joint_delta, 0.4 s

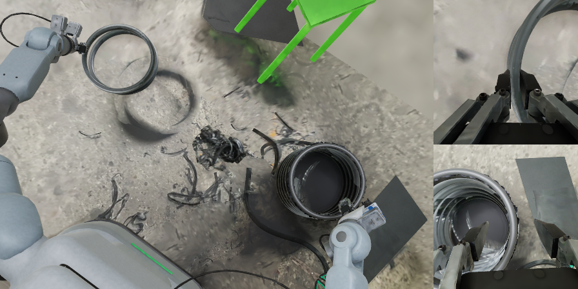R joints -27 26 -25 91 114 -30 49, 524 -430 251, 40 -14 -90, -34 -94 -1, 65. L joints 27 -35 30 -35 -80 36 9, 483 651 94, 33 8 -94, 34 -94 4, 12. Camera 292 -72 1563, 12 8 -99, 57 -82 0

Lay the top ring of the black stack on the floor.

R474526478453453526450482 L447404541682560468593488
